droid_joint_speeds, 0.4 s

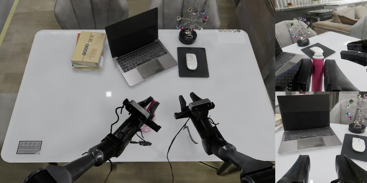R joints 12 91 -31 -3 -50 5, 403 -188 173, 95 26 -19, 26 -97 -1, 32. L joints -46 101 -53 -4 -33 6, 356 -41 229, 76 -64 -12, -65 -74 -13, 14. Camera 11 29 955, 48 -2 -88, -3 -100 1

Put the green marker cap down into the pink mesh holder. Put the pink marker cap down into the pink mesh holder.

[0.00, -0.01, -0.01, 0.00, 0.01, 0.00, 0.65, 0.00, 0.00, 0.00, 0.00, 0.00, 0.00, 0.92]
